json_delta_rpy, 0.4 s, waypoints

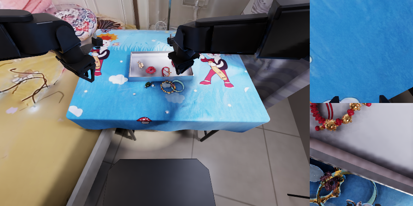R 599 -84 73, 3 0 -100, 45 -89 1, 15. L 523 262 123, 1 0 -100, -57 -82 0, 29. Base. Camera 217 26 469, 50 -1 -87, -1 -100 0

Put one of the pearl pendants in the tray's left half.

{"right": {"position": {"x": 36.8, "y": 152.1, "z": 2.7}, "rotation": {"roll": 1.5, "pitch": -5.0, "yaw": -0.8}, "grip": 0.08}, "left": {"position": {"x": 0.1, "y": 0.1, "z": -0.1}, "rotation": {"roll": 0.0, "pitch": 0.1, "yaw": 0.1}, "grip": 0.30}, "base": {"forward": 0.0, "left": 0.0, "turn_left": 0.1}}
